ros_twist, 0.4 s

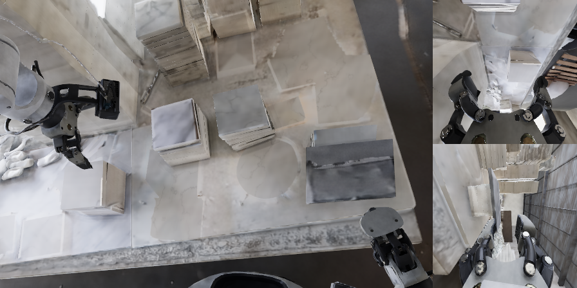R 299 -304 109, 89 45 0, 0 -1 100, 41. L 418 231 180, 0 0 -100, -97 -23 0, 119. Camera 193 -213 732, 34 28 -90, 9 -96 -26

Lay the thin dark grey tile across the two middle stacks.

right_twist: {linear: {x: 0.001, y: 0.004, z: -0.034}, angular: {x: 0.00, y: -0.01, z: 0.00}}
right_gripper: {position: 0.040}
left_twist: {linear: {x: 0.000, y: 0.000, z: 0.000}, angular: {x: 0.00, y: 0.00, z: 0.00}}
left_gripper: {position: 0.120}
